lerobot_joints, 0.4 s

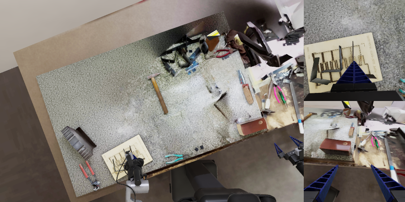R joints 39 -65 -59 -123 -105 57 -115, 339 -424 126, 75 29 -59, 38 -92 3, 103. L joints 63 77 67 -122 87 63 67, 269 526 60, 44 14 -89, 28 -96 -1, 1. Camera 568 389 1479, 4 0 -100, -4 -100 0
{"right_j1.pos": 39.0, "right_j2.pos": -65.5, "right_j3.pos": -58.5, "right_j4.pos": -122.9, "right_j5.pos": -105.0, "right_j6.pos": 57.5, "right_j7.pos": -114.8, "right_grip.pos": 100, "left_j1.pos": 63.4, "left_j2.pos": 76.8, "left_j3.pos": 66.8, "left_j4.pos": -121.8, "left_j5.pos": 86.7, "left_j6.pos": 62.9, "left_j7.pos": 66.8, "left_grip.pos": 1}

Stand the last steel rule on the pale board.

{"right_j1.pos": 39.0, "right_j2.pos": -65.5, "right_j3.pos": -58.5, "right_j4.pos": -122.9, "right_j5.pos": -105.0, "right_j6.pos": 57.5, "right_j7.pos": -114.8, "right_grip.pos": 100, "left_j1.pos": 63.7, "left_j2.pos": 77.2, "left_j3.pos": 61.7, "left_j4.pos": -122.4, "left_j5.pos": 83.8, "left_j6.pos": 58.6, "left_j7.pos": 65.6, "left_grip.pos": 0}
